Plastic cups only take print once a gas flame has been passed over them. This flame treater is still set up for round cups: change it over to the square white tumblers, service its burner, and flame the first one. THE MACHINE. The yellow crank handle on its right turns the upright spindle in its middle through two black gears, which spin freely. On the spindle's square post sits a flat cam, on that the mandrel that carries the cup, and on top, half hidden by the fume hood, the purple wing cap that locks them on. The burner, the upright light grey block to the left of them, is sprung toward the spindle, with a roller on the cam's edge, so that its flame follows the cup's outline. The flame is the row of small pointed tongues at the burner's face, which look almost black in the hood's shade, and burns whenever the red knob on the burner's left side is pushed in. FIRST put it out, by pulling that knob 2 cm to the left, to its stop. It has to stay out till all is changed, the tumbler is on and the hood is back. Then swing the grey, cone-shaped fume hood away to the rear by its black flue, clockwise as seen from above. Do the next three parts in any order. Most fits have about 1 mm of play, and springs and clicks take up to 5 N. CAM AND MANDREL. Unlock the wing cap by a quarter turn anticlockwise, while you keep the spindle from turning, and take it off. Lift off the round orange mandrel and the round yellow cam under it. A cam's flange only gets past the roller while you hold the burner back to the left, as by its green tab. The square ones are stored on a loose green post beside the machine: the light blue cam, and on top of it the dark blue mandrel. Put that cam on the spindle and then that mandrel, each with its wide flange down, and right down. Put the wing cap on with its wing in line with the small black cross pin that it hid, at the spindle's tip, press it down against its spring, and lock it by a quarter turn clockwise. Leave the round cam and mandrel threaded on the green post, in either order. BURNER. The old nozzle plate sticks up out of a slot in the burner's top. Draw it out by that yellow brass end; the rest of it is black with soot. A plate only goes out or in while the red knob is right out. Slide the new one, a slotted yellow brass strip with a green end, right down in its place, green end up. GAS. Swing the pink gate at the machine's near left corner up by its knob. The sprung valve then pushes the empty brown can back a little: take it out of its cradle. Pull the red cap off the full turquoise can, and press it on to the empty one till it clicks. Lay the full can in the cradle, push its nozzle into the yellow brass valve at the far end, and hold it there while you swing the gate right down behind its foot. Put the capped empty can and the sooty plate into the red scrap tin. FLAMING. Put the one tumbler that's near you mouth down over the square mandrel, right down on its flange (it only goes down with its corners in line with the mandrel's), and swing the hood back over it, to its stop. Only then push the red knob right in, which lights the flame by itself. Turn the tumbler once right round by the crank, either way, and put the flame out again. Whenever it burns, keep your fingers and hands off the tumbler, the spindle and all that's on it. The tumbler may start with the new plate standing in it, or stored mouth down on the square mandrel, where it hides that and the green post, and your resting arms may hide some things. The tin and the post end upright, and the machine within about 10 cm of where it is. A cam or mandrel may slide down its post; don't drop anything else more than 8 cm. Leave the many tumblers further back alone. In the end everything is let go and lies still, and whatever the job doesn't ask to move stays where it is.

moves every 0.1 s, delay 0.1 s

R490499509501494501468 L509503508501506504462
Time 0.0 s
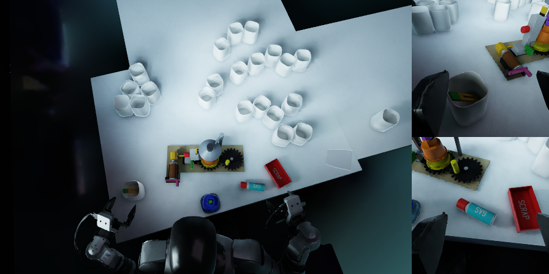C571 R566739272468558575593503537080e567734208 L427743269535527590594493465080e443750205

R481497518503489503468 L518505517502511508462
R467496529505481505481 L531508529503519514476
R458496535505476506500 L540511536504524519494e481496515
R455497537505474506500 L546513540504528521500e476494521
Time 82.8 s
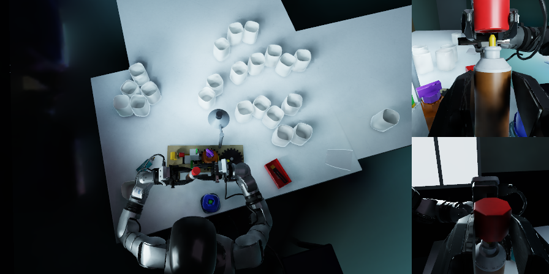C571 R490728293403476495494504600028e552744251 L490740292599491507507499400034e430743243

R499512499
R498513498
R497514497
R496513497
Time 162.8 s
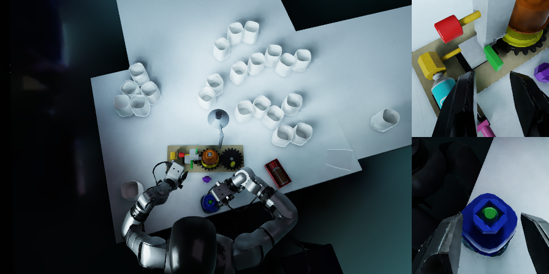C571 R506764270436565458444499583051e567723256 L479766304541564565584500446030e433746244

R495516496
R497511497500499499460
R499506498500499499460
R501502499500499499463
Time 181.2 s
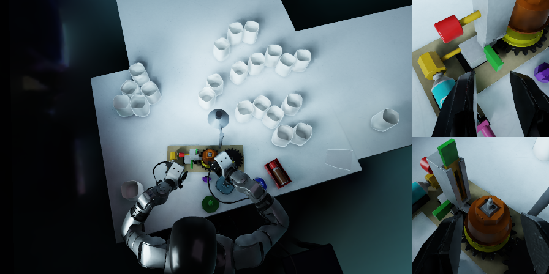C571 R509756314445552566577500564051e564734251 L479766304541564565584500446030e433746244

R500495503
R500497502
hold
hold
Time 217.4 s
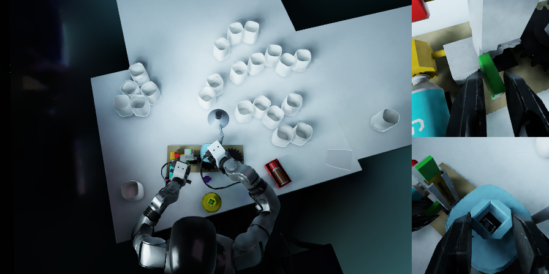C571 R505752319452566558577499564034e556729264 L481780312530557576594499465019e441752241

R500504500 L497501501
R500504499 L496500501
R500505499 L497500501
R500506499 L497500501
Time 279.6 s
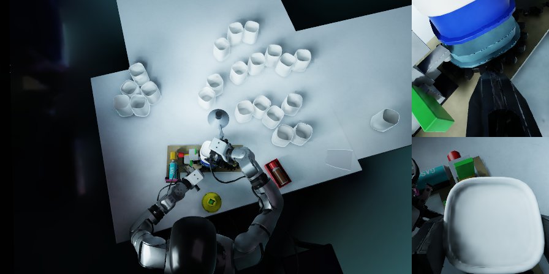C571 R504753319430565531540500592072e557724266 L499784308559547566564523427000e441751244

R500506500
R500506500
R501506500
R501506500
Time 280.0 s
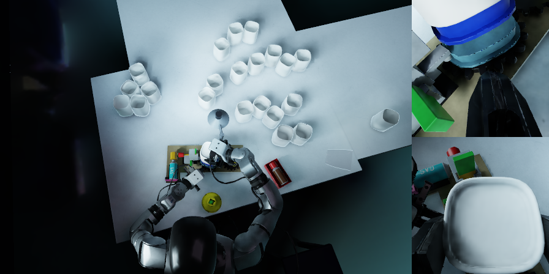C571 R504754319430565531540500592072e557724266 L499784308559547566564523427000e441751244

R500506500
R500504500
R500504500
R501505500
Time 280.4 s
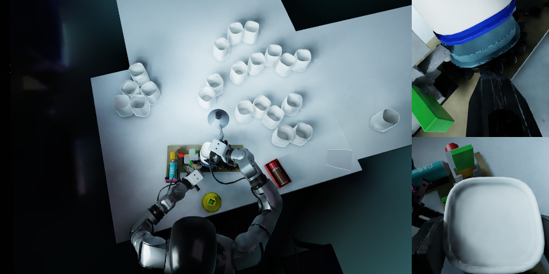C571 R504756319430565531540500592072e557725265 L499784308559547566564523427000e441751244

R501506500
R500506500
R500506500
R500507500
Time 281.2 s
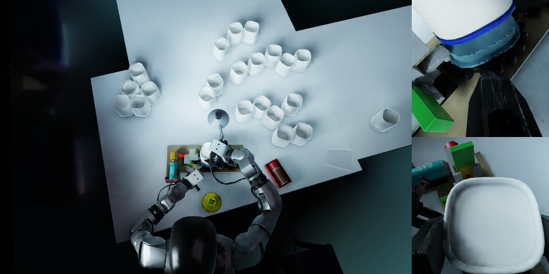C571 R504757320429564530539499592072e557726265 L499784308559547566564523426000e441751244

hold
R500501500500500500514
R500501500500500500508
R500501500500500500507
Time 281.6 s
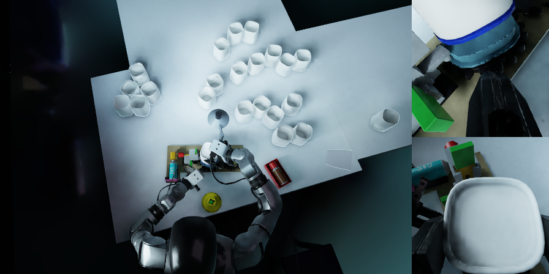C571 R504757320429564531539499592075e557726265 L499784308559547566564523427000e441751244

hold
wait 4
R505493498
R510486495
R512480493
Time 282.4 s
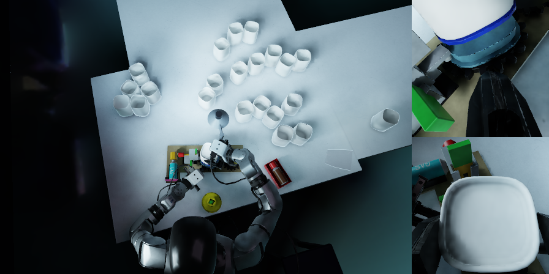C571 R505757320430564531539498592079e558725265 L498784308558547566564523427000e441751244

R512476492
R512475493500501501500
R512474494501502501500
R511472496502504502500 L498493494500502499500
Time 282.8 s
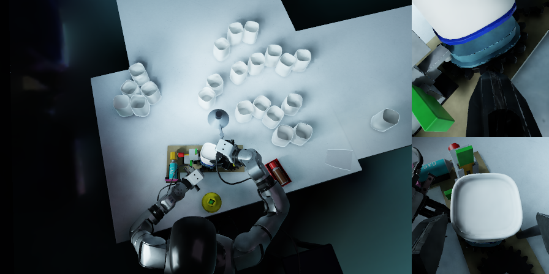C571 R510750317431565532540499592079e562722263 L498784308558547566564523427000e440750244

R512470499503506504500 L496486489500503499500
R510473507505509506469 L494478485500506500540
R510478516506513507469 L493476484500507500540
R508483522507515508481 L483474487501510503531
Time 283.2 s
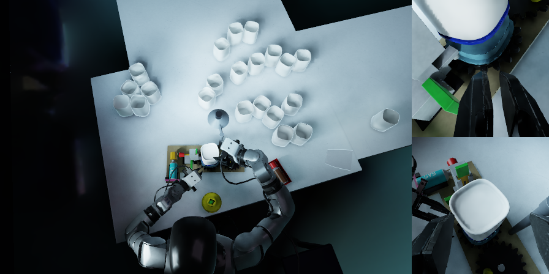C571 R514741319431559541549497587051e564720261 L495778304561547564560525424031e434746243

R507485525507515509500 L477470489501512505512
R508487530508518509500 L466463493502515508500
R509488534509520510500 L462459494503518508500
R511487541511523512500 L461459504505522510500
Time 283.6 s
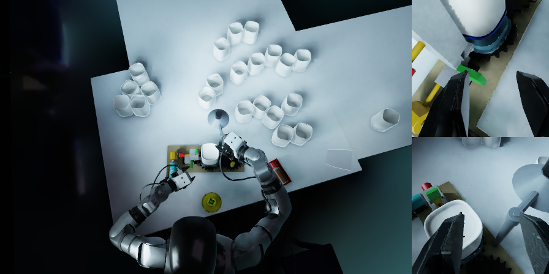C571 R515737329435548559566496575049e561724262 L482768301565554554543532416042e425736242

R513486546513526513500 L463459515507524511500
R514487544513525511500e475519509 L470474526506521511500
R514488539511523509500e475515509 L476488532505518511500e511501525
R513491524507515505500 L483499531504514509500e517508528
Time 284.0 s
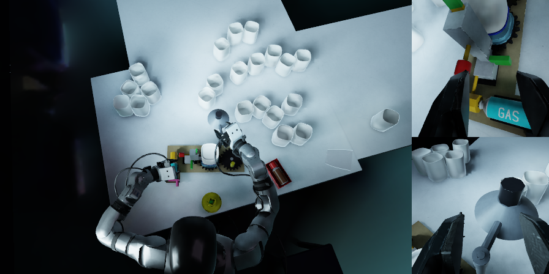C571 R515735342446532578582499557049e555729264 L474756307571558540517541410042e421727245

R510494512504508501500 L482505528503512510500
R504492504503502500500 L485504518502506507500
R500494501 L490504508500502504500
R499494501 L494503501
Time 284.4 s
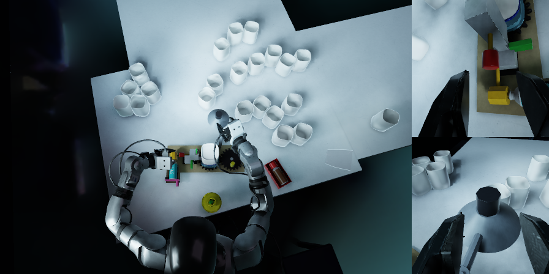C571 R518735346454528584588500548049e552731265 L469757315570564533501545411042e426728254

R498494500 L497500501
R498495500 L498499502
R499496500 L498498502
R499498500 L498498502
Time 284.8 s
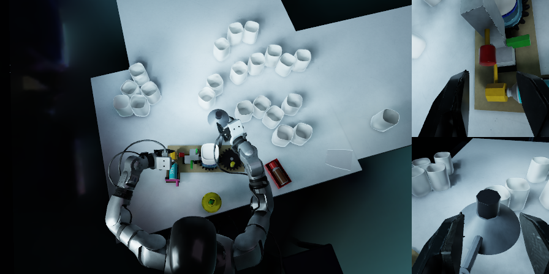C571 R518733346454527584588500548049e552731265 L469758315570564532501544410042e426728254

L499498501
L499498501
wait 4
R497503507
R494505513
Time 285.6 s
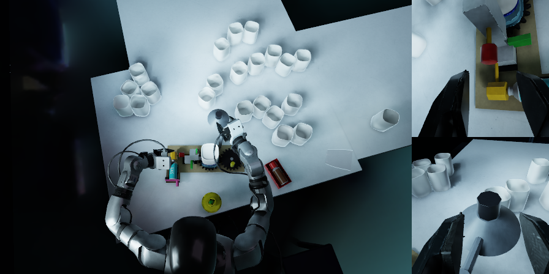C571 R518733346454527584588500548049e551731265 L469757315570564533501545411042e426728254

R492509518
R491513518
R492514518
R492513518
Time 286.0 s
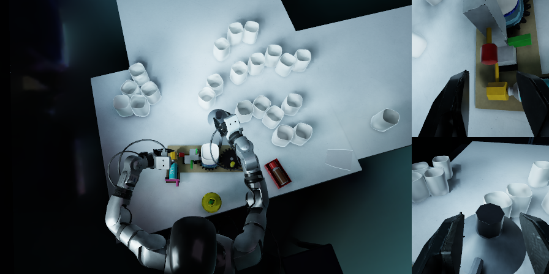C571 R514735353454526585588500548049e547729269 L469757315570564533501545411042e426728254

R495510511500500499483
R499509505499501498483
R499504500500500498490
R498504499
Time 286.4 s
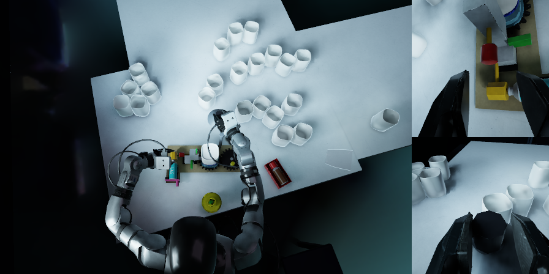C571 R513736356454526585588499547032e543727271 L469757315570564533501545411042e426728254

R498503499
R498503499
R498503499
R489502497499494500500
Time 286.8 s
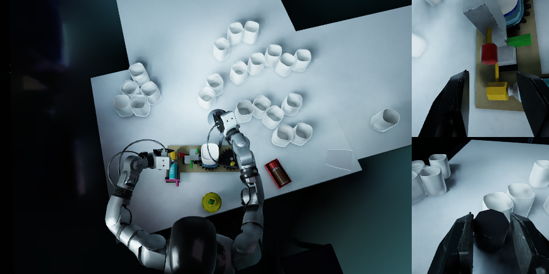C571 R513737356454526585588499548031e543727271 L469757315570564533501545411042e426728254

R481501494499488500500
R475501490500484500500
R472501487500482500500
R473500484500482500500
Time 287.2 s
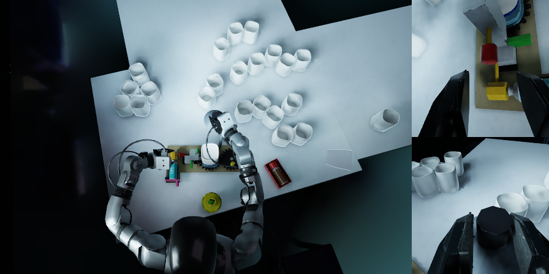C571 R507737353444527578581499558031e543726272 L469757315570564533501545411042e426728254

R475500482500482500500
R478499478500482500500
R480499476500482500500
R485499473500482500500
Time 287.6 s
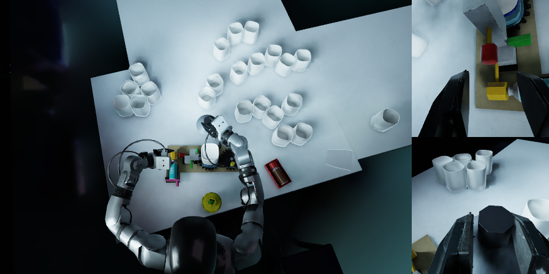C571 R499737347429527565567498574031e543726271 L469757315570564533501545411042e426728254

R486500471500482500500
R491500470500482501500
R493499469499481501500
R498499469499481501500
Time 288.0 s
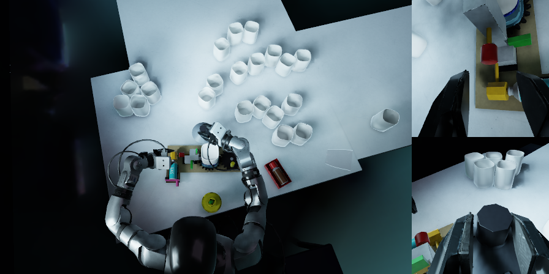C571 R496738337417528548549498587031e546727270 L469757315570564533501545411042e426728254

R501499470499482501500
R505499470500482501500
R509499471499482501500
R512499474499483501500
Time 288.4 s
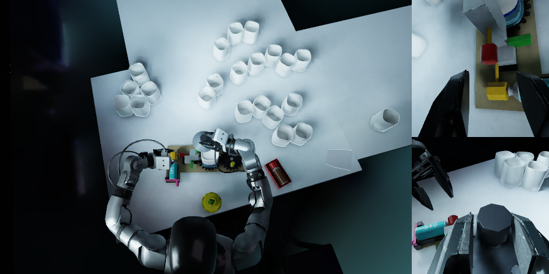C571 R497738327408529528529498596031e550727268 L469757315570564533501545411042e426728254

R515500477499484502500
R516500481499486502500
R517500484499487501500
R512499491499492501500
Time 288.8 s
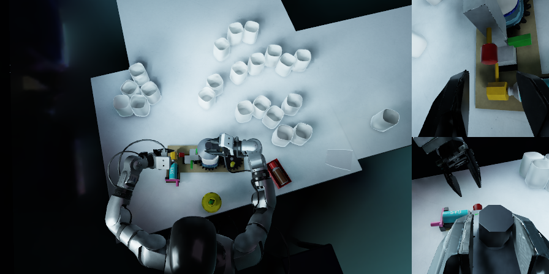C571 R501738319405528510510499600031e552726268 L469757315570564533501545411042e426728254

R506498496500497501500
R500498501500502501519
R495499504500505501519
R507492504499506502510
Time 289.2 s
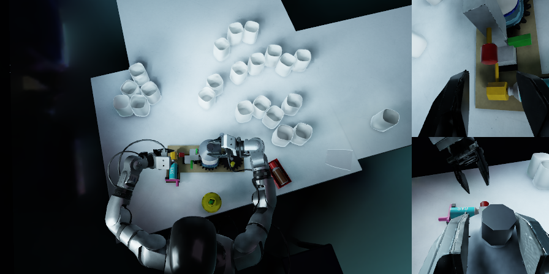C571 R502737318404528507506498600049e553725268 L469757315570564533501545411042e426728254

R520486500499503502500
R530480498
R531478497
R521483499
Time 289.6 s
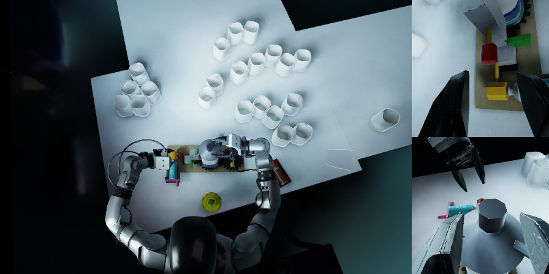C571 R509734318405529509509498600049e556724267 L469757315570564533501545411042e426728254

R510489500
R503494501
R503495502
R503495502
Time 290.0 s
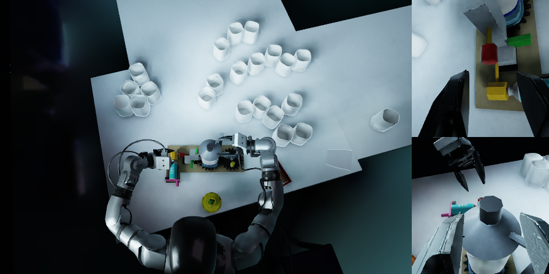C571 R512732317404528509509499600049e557722266 L469757315570564533501545411042e426728254

R502496501
R501498501
hold
hold
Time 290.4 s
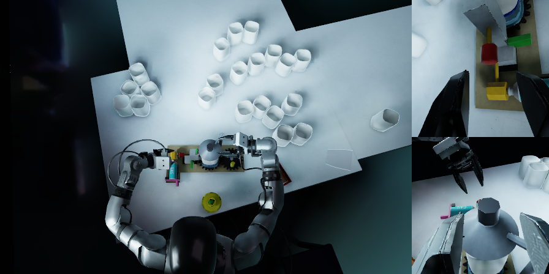C571 R513731318404527510510499600049e558722266 L469757315570564533501545411042e426728254

hold
hold
R506507495499506498491
R512514491498511497491
R517526486497517495494
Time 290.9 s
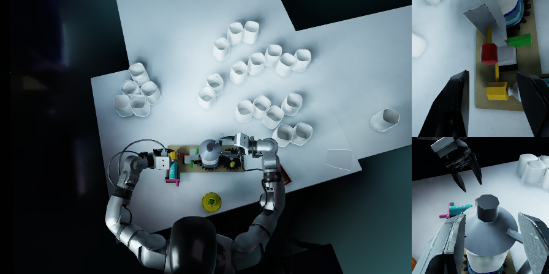C571 R515734316406529515516500599042e561724262 L469757315570564533501545411042e426728254

R518531487498521495500
R517531489499521495500
R514525492500518496500
R512522495500516497500
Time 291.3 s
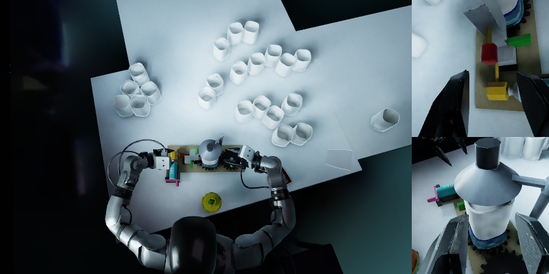C571 R522746312414536536539502592041e568730249 L469757315570564533501545411042e426728254

R514522495499516497500
R519533493498521495500
R524542491497526493500
R523541491497525493500
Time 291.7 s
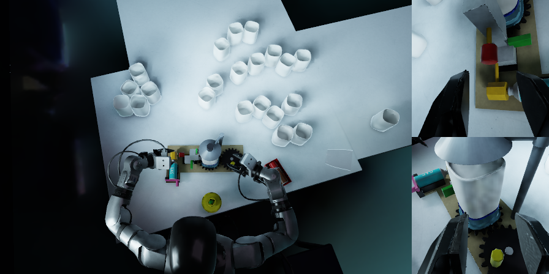C571 R528758310428542555561502579041e570734240 L469757315570564533501545411042e426728254

R520534493498521494500
R513520497500513496500
R507510498500506497500
R503503499
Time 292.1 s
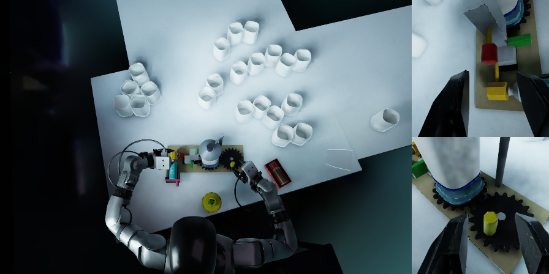C571 R532765309440546566574500567041e569737233 L469757315570564533501545411042e426728254

R502503497
R502503497
R502504497
R503503498
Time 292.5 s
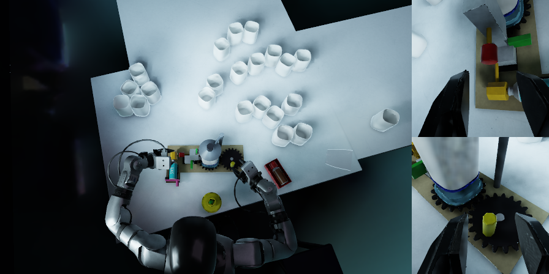C571 R532765308441546566574499567041e569737233 L469757315570564533501545411042e426728254

R502502498
R501502499
hold
hold
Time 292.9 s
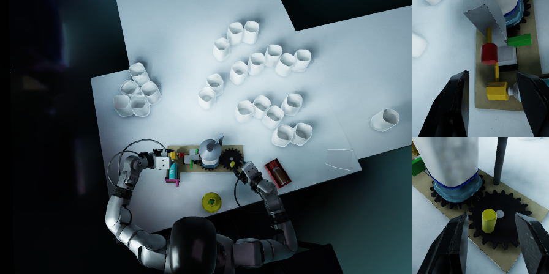C571 R533766308441546566575499567041e569737232 L469757315570564533501545411042e426728254

hold
R499504502
R497508504
R495511505
R494510505
R495509504
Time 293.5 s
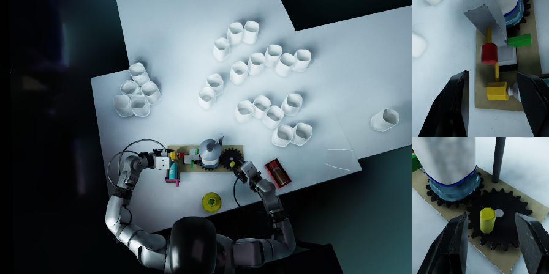C571 R532769309442547567575499566041e568738233 L469757315570564533501545411042e426728254

R495508504
R495508503
R496505503
R496505503
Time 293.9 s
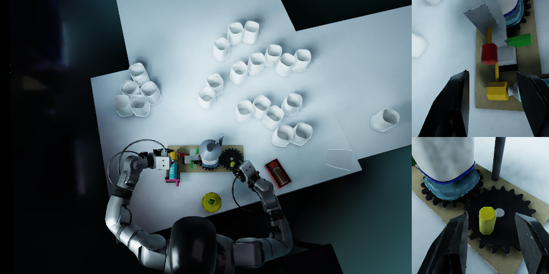C571 R532771310442547567575499566041e567740234 L469757315570564533501545411042e426728254

R495504503
R495505502
R495504502
R495504502
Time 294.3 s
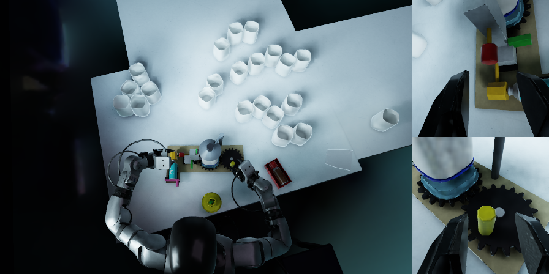C571 R531773311443547567576499565041e566741235 L469757315570564533501545411042e426728254

R494504503
R494504503
R494504502
R495504502
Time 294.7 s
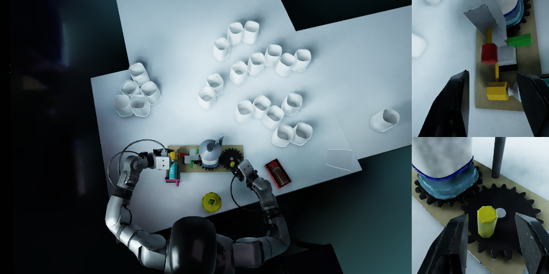C571 R531775312443547567576499565041e565741236 L469757315570564533501545411042e426728254

R495504502
R494504503
R494504502
R494502502501499500460
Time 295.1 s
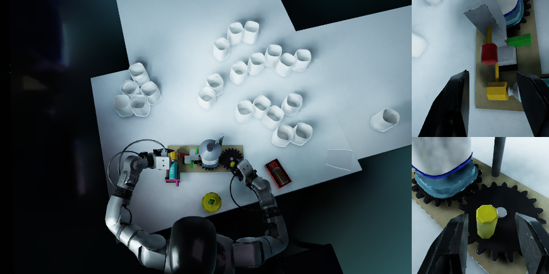C571 R530777313443547567576499565041e564742237 L469757315570564533501545411042e426728254

R496501501501499500460
R496499501501499501475
R497499501501500500484
R497499501501500500484
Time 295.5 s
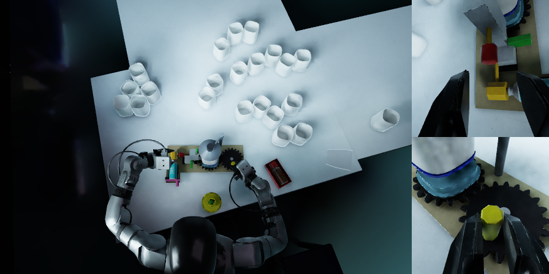C571 R530777313442547566575499566017e564742237 L469757315570564533501545411042e426728254

R497499501501500500484
R498499501
R498499501
hold
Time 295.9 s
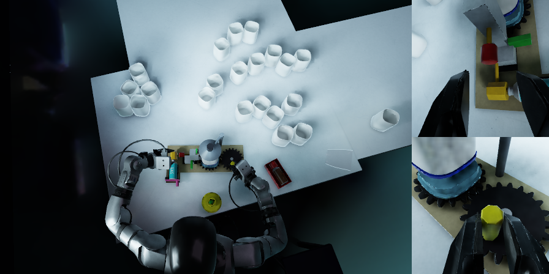C571 R529777312442547567575499566017e563742237 L469757315570564533501545411042e426728254

hold
hold
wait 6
L504504502
L509508504
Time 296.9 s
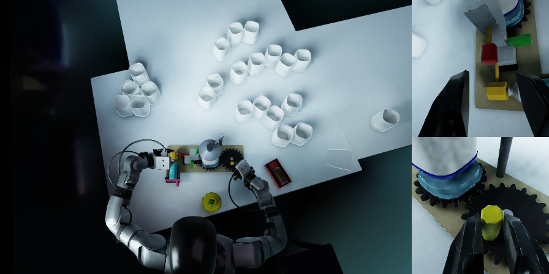C571 R529777313442547567575499566017e563742237 L469757315570564533501545411042e426728254

L511511505
L511513505
L507509504
L507510504
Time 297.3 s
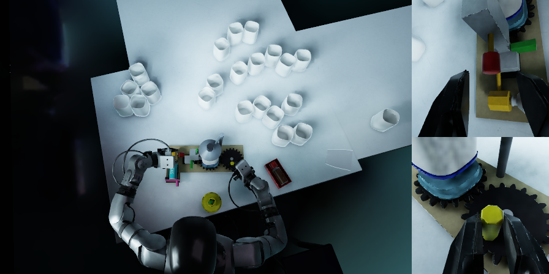C571 R529777313442547567575499566017e563742237 L473760317570563533501545411042e428730256

L508511504
L511511504
L510510504
L509510504
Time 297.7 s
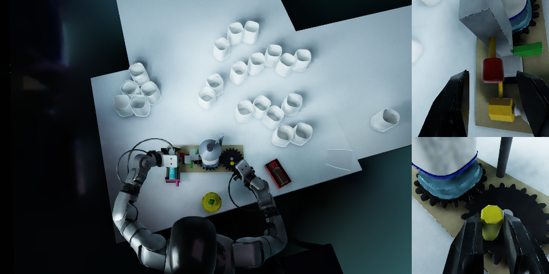C571 R529777313442547567575499566017e563742237 L476763319570563533501545411042e430732258

L506507502
L502504501500500501460
L501502500500500500460
L501502500500500500473
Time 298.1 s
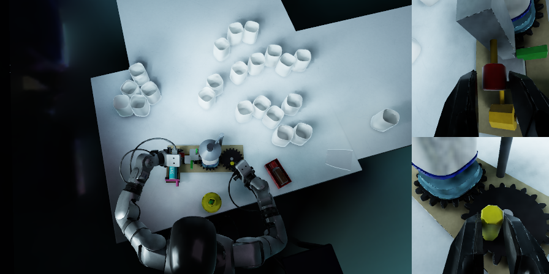C571 R529777313442547567575499566017e563742237 L477765319570564532501544410021e432732259

L501501501501500500480
L501501501501500500480
L501501501501500500480
L504501501
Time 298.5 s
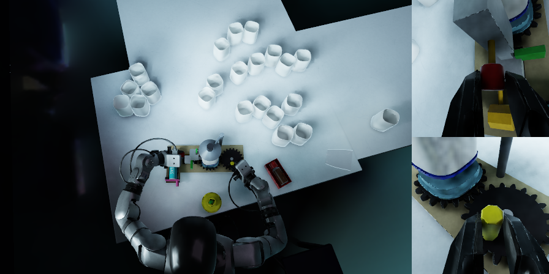C571 R529777313442547567575499566017e563742237 L477765319570564532500544410022e432732259

L507500501
L509501501
L508500501
L507500501
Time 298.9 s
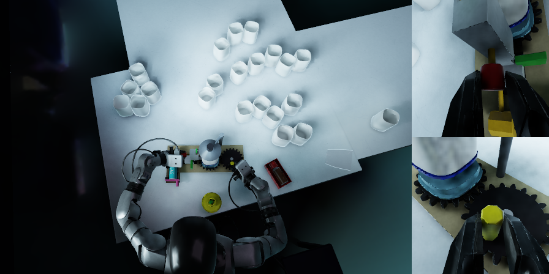C571 R529777313442547567575499566017e563742237 L480765319571563532500545411022e432733259

L504501501
L504501501
L504500501
L505500501
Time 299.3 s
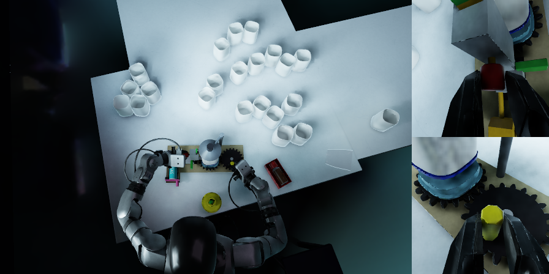C571 R529777313442547567575499566017e563742237 L482765319571563532500545411022e433733259

L505500501
L505501501
L507500501
L509500500
